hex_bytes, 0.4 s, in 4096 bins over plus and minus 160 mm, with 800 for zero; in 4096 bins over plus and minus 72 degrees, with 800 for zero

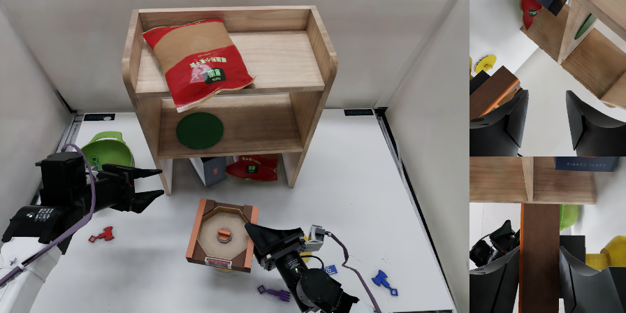R 52 650 240, -45 3 89, 4 100 -2, 40. L -168 579 322, 53 56 63, -3 -74 68, 44. Camera 831, 1 83 56, 100 -2 0

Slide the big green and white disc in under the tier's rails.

B5F68E764806983805FFF642795B4D6819BB89A815
